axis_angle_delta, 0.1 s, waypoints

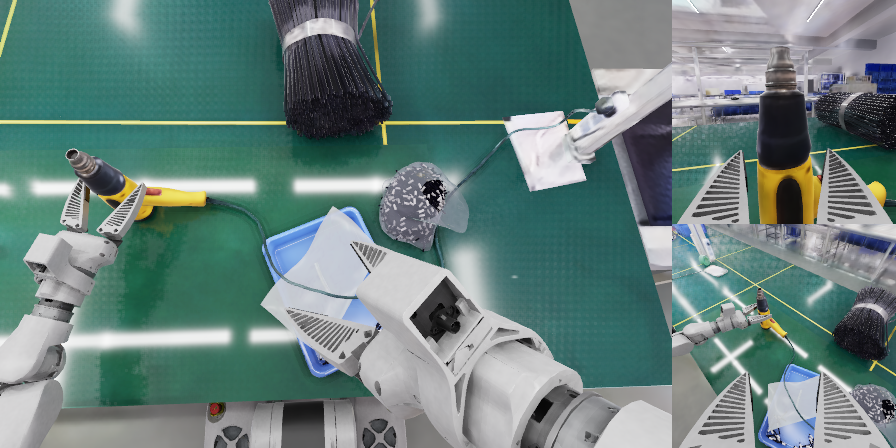R 493 -47 430, 48 47 -75, 70 -71 0, 89. L 754 361 125, 97 -21 -9, -21 -98 0, 103. Camera 423 -32 834, 32 -6 -95, -4 -100 5

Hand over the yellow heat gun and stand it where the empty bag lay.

right position: 0.0 0.0 0.0; rotation: -0.77 0.02 -0.64 0.6; gripper: 9.0
left position: -2.0 0.1 0.0; rotation: 0.27 0.46 0.85 0.1; gripper: 10.4
